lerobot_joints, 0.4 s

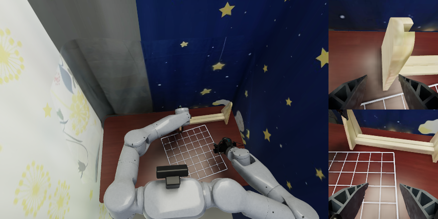R joints 13 24 -46 -128 69 21 -7, 343 -323 157, 70 18 -69, 25 -97 0, 45. L joints 18 -94 0 -54 -132 19 66, 547 -107 121, 46 -1 -89, 4 -100 4, 44. Camera -111 34 1286, 54 -3 -84, -7 -100 -1
{"right_j1.pos": 13.2, "right_j2.pos": 24.1, "right_j3.pos": -46.1, "right_j4.pos": -128.3, "right_j5.pos": 68.5, "right_j6.pos": 21.1, "right_j7.pos": -7.1, "right_grip.pos": 57, "left_j1.pos": 17.9, "left_j2.pos": -94.4, "left_j3.pos": 0.3, "left_j4.pos": -54.5, "left_j5.pos": -131.9, "left_j6.pos": 18.7, "left_j7.pos": 66.3, "left_grip.pos": 57}

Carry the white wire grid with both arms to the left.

{"right_j1.pos": 13.4, "right_j2.pos": 16.2, "right_j3.pos": -47.2, "right_j4.pos": -122.8, "right_j5.pos": 75.0, "right_j6.pos": 30.7, "right_j7.pos": -9.1, "right_grip.pos": 57, "left_j1.pos": 22.0, "left_j2.pos": -83.0, "left_j3.pos": 1.1, "left_j4.pos": -72.9, "left_j5.pos": -132.5, "left_j6.pos": 11.9, "left_j7.pos": 70.3, "left_grip.pos": 58}
